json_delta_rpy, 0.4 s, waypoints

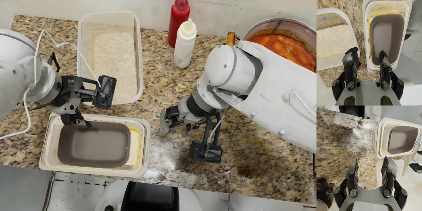R 333 -38 167, -37 36 -85, -7 91 41, 70. L 345 187 176, -9 -34 -94, -99 -2 10, 55. Camera 239 -9 771, 24 3 -97, 13 -99 0

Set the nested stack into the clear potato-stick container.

{"right": {"position": {"x": 5.5, "y": -11.1, "z": 2.3}, "rotation": {"roll": 0.6, "pitch": 0.6, "yaw": -0.6}}, "left": {"position": {"x": 0.2, "y": -4.6, "z": -12.5}, "rotation": {"roll": 2.8, "pitch": 2.0, "yaw": 0.7}, "grip": 0.47}}
